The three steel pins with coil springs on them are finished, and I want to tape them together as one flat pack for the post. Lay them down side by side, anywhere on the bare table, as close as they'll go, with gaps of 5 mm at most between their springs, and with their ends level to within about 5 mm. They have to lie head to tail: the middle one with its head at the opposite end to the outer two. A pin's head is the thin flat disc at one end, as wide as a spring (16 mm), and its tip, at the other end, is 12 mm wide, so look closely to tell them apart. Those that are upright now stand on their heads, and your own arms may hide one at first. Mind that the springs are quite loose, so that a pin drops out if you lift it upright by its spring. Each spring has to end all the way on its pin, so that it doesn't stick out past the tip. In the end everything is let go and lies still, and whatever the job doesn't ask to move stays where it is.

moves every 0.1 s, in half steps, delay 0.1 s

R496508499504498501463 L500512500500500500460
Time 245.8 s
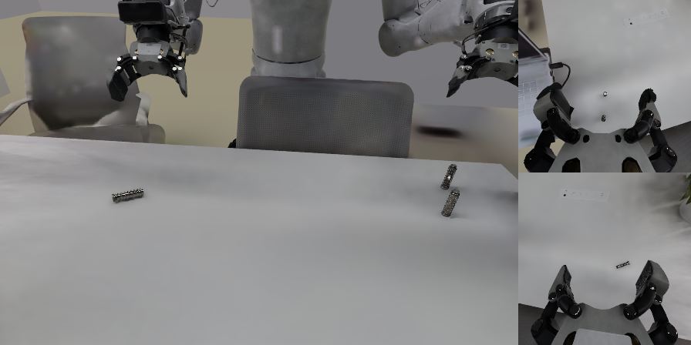C533 R454554385508558419400503492121e443547508 L598547374472556422406500534120e604541496

R494516499506496501463 L500524500500500500460
R485530494513492504474 L498552502502500500460
R479544493517490506492 L499572504502500500460
R479534493513494504500 L499566504502500502465
R479536493515492506500 L499566506502500502479
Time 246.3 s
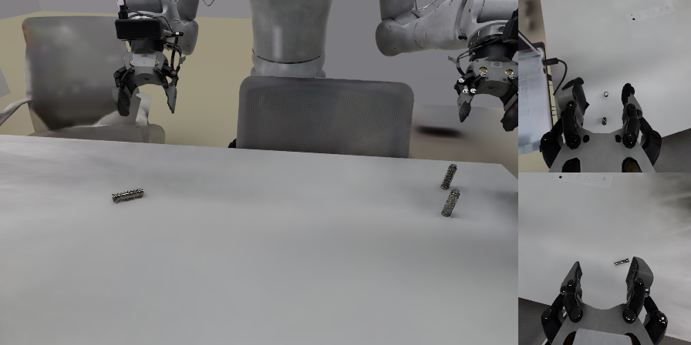C533 R451562384511567426401501486084e439546504 L598557374472555421406501534048e602541498

R479544493519490506500 L499572504502500500494
R474548489519490508500 L497584506
R485532492513492504500 L497558504
R481540492517490506500e464484468 L499554508506504499500
R477556491523486507500e456478457 L501560508508506497500
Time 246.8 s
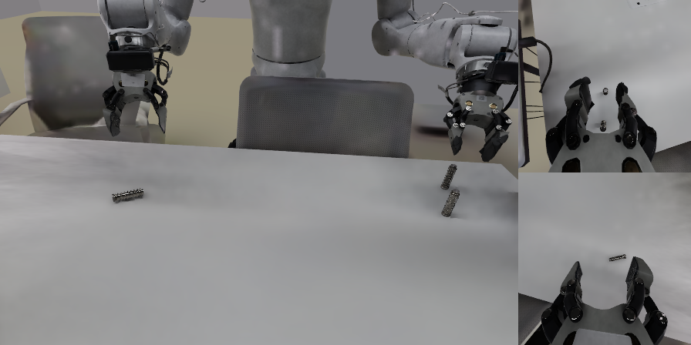C533 R447573383515577438403500476084e434544496 L598571374472556422406501534042e601541500

R473548491519488508500 L505554507510504497500
R477546491519488508500 L505532507514508496500
R477550491521488507500 L505514505515512494500
R477546491519490506500 L506506503513512492500
R485526492510494503500e474480473 L504502499507508495500
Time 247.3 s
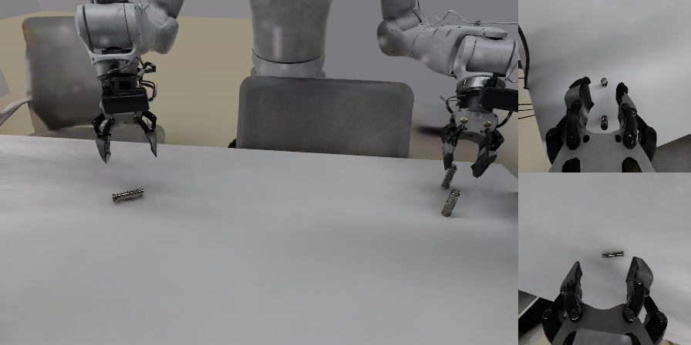C533 R441586381515588455406499465084e428540487 L599581377469566432409500542042e604540498

R487522496510496503500e473480477 L504502499506506497500
R485524496511494505500 L502504502508506497500
R489522495509494505500 L502502502507506495500
R491518495506496503500 L502500500505504495500
R492514497506496503500e484484484 L502500500504504497500
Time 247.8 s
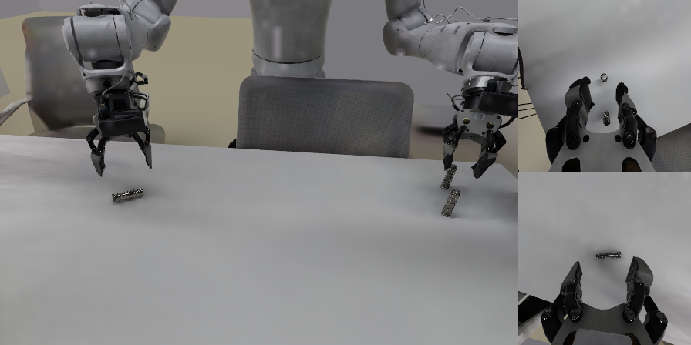C533 R439591381515591462408499462084e425537482 L599582378468571437411500546042e607540495

R494512499506496501500e482482484 L502500500504504499500
R490512497504498503500 L502502500
R492512497504498503500 L502502498504502497500e517492494
R494512497506496501500 L502504500e519492493
R497506496
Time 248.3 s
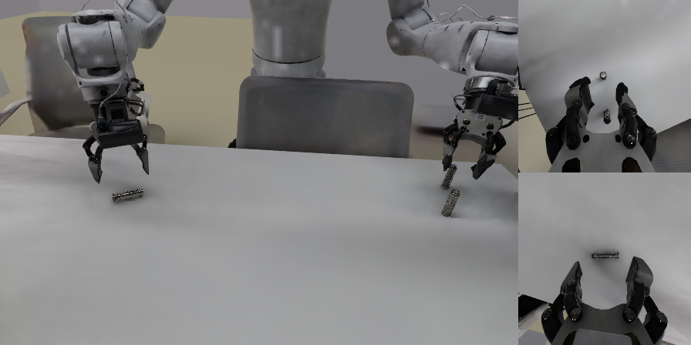C533 R437594380514593467409500459084e423535479 L600583378467573440412500548042e609539494

Re491492495
R504500499e490494499
hold
hold
hold
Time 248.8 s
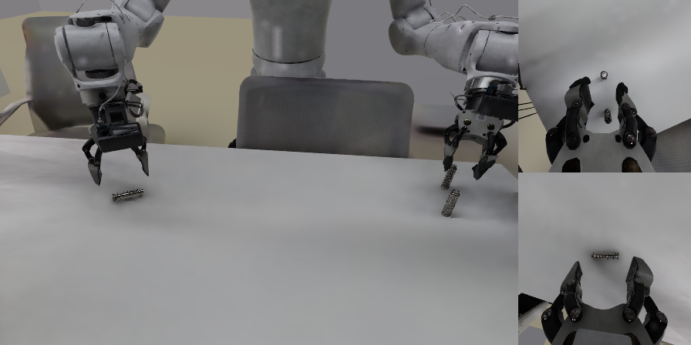C533 R437595380515594469409500458084e422534478 L600583378468574441412500548042e610538493

hold
R500506498 L497506494
R500514498 L492512489
R500526500 L487522481
R504534501500498500500 L483528476500502500500
R504532501e496496499 L485528476
R503530504e496496499 L487526479
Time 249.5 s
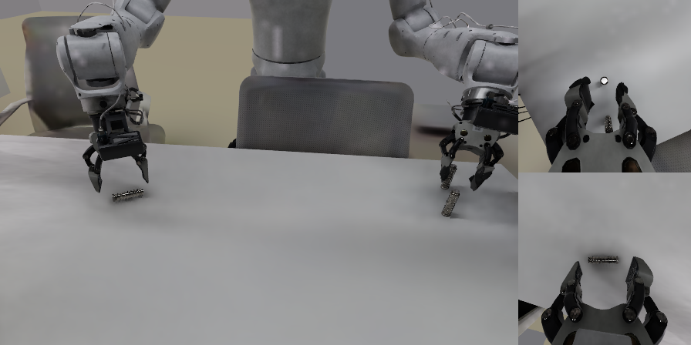C533 R437600380515594468409500458084e423534477 L598588374468574441412500548042e609539490

R496520503 L488518485
R498514502 L491514491
R502508500500498500468 L495504495500500500467
R504504501500498500468 L498502498500500500467
R502500500500500500479 L498500498500500500479
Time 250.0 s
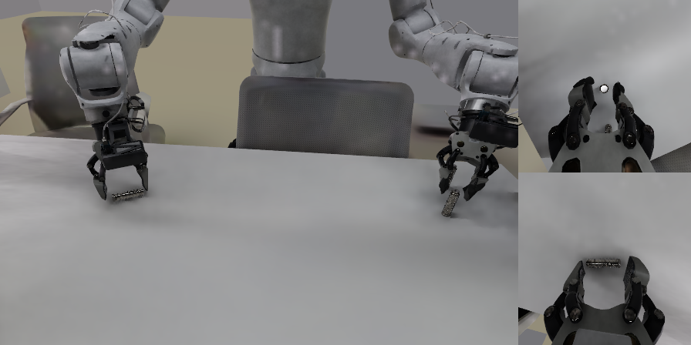C533 R437603380515594468410500457059e422534477 L597591372468574441412500548015e608539487

R502500500500500500493 L498500498500500500495
R502500502500500500493 L498500498500500500495
R502500502500500500493 L498500498500500500495
R502492502 L492500487513500492504
R502486502 L487500478528500484500
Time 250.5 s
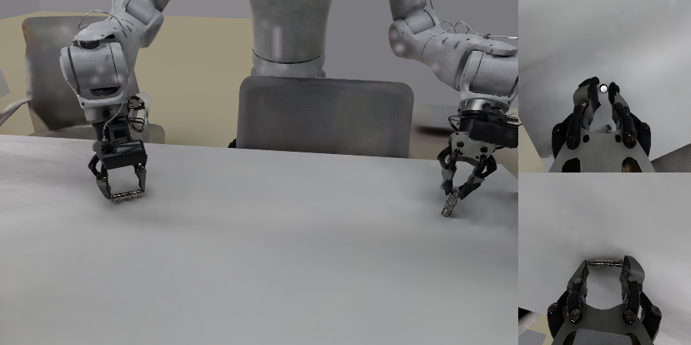C533 R437603380515594469410500457059e422534477 L597592372470577444412500548015e607538483

R500472500 L477496467532502484500
R496462499 L477500465532502484500
R496466499e480484499 L479508466532500484500
R498472498e480484499 L482512468532500482500
R496484499 L482518472519502489500e489470433
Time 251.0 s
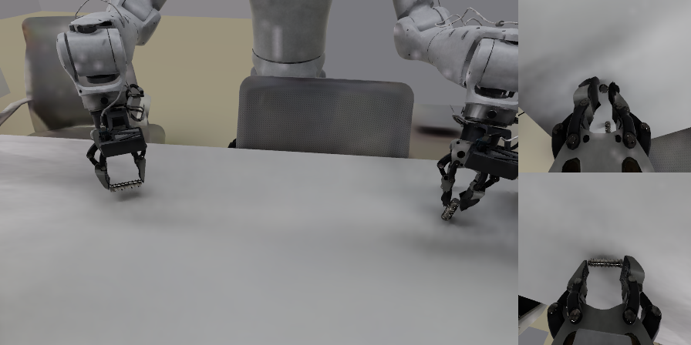C533 R437596380515594469409500458059e420532477 L593594365484594470412500548015e603534464

R498494498 L483520476e499480464
L494530487
L497532490
L497536496
Re485488496 L498538500
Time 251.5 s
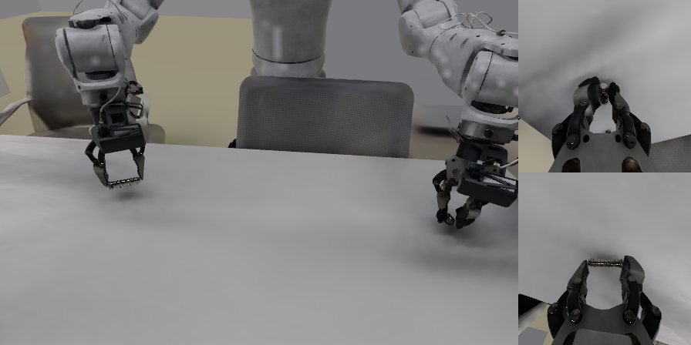C533 R437595380515594468409500458059e419531477 L590599360484595471413500549015e601530455

Re485488496 L499526504
R496498499 L499512506
L501498506
L501490504
L498482502
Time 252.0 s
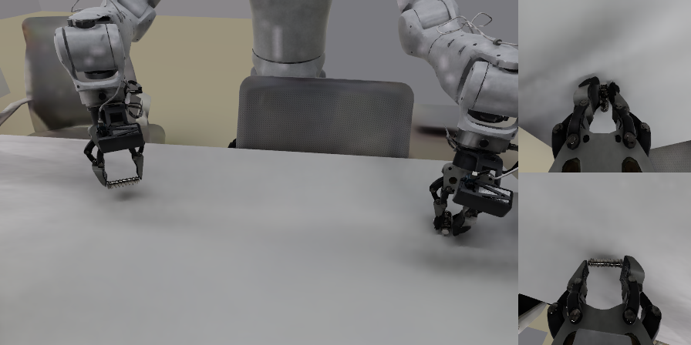C533 R437595380515594468410500457059e417530477 L589601359485595472413500549015e600530454

L501482504
L503484504
L505488505
Re488488498 L504490503
Re488488498 L504492503
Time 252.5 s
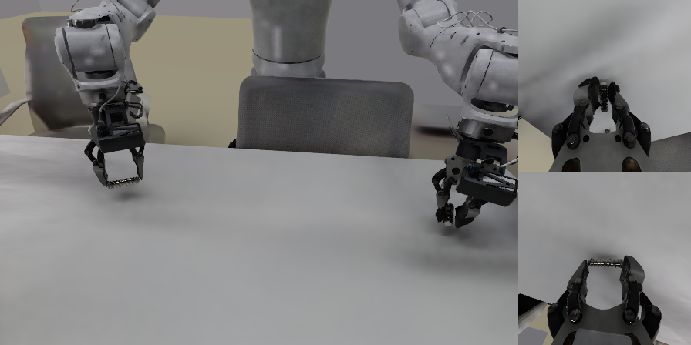C533 R437595380515594468409500458059e417530477 L589596359484595472413500549015e601530455

L504490503e517496504
L504490503e519496504
L506496503
hold
hold
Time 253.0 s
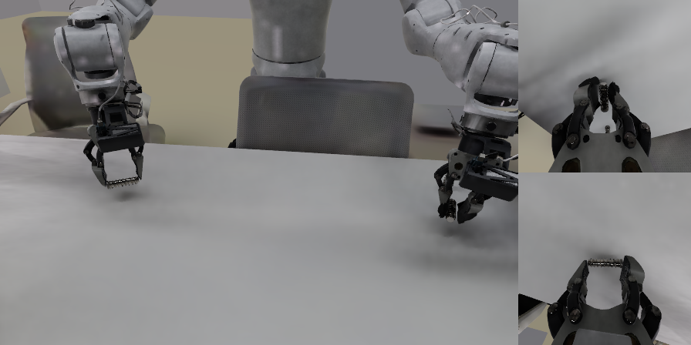C533 R437595380515594468409500458059e416529477 L589595360484595473413500549015e603529455

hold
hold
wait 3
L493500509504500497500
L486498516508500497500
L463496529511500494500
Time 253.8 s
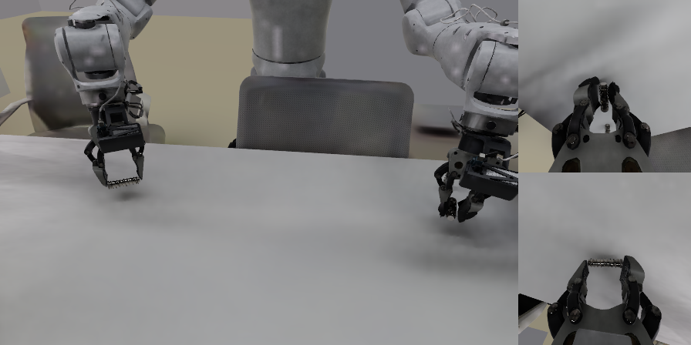C533 R437595380515594468409500458059e416529477 L589594361486596474413500549012e602529455

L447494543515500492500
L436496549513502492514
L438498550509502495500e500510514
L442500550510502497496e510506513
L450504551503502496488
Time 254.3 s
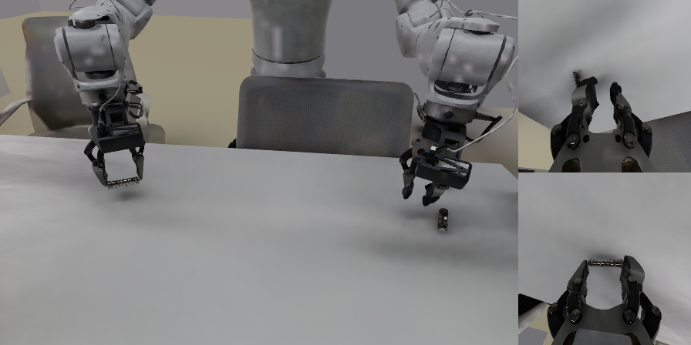C533 R437595380515594468409500458059e416529477 L577593371491598485412499548020e599532457

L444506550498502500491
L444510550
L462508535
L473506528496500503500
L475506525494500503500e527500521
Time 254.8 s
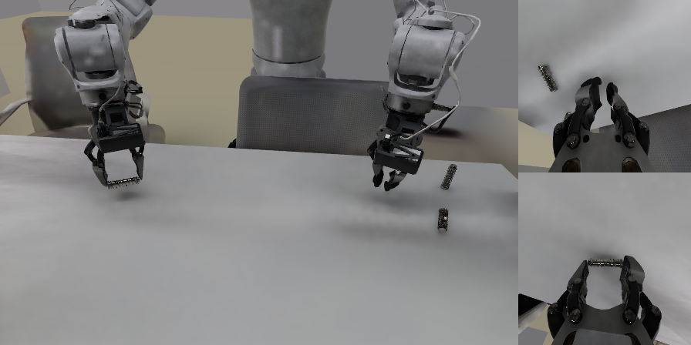C533 R437595380515594468409500458059e416529477 L565593382491598483412500548009e601535464

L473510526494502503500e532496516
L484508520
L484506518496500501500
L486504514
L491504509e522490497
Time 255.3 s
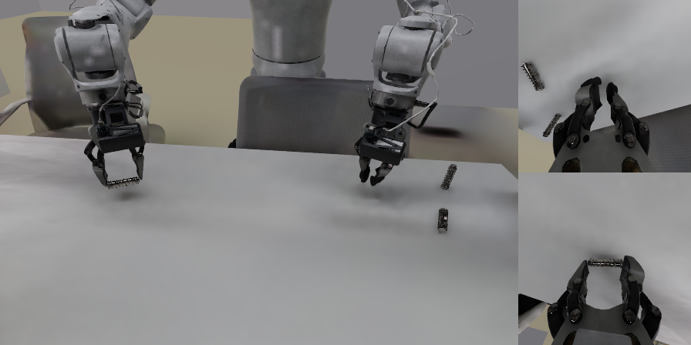C533 R437595380515594468409500458059e416529477 L560594386489597480412500548009e605535467

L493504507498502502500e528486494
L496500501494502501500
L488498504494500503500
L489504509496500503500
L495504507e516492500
